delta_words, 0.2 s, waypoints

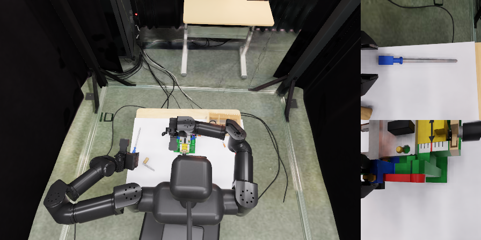R -23 1210 533, 1 97 26, -100 0 6, 9. L -311 1273 404, 8 85 52, 99 -1 -14, 35. Camera 1337, 1 89 46, 100 -1 0

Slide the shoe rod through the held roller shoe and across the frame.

R right 0 tipaway 0 close 9 L left 2 up 1 away 2 tipnear 3 tipleft 1 open 1
